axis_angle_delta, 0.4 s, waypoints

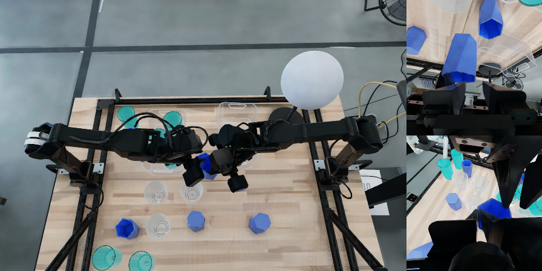R -33 -8 223, -22 62 -75, 93 36 3, 4. L 14 28 243, 21 -67 -71, 94 34 -5, 27. Camera -285 20 1018, 43 0 -90, -1 -100 -1

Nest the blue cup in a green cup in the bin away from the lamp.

right position: 0.0 0.0 0.1; gripper: 0.0
left position: 0.6 -1.8 -2.2; rotation: -0.92 -0.19 0.33 0.2; gripper: 1.8
